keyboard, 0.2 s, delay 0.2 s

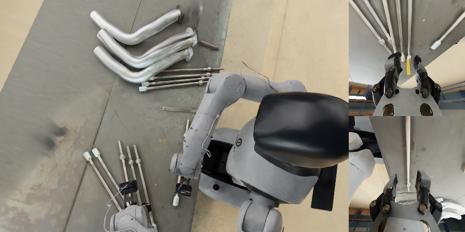R 48 979 5, 1 100 0, -99 1 17, 50. L -134 928 -174, 0 100 0, 96 0 27, 32. Camera 1086, 1 97 24, 100 -1 0

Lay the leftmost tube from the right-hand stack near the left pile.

R> d2 r12 w4
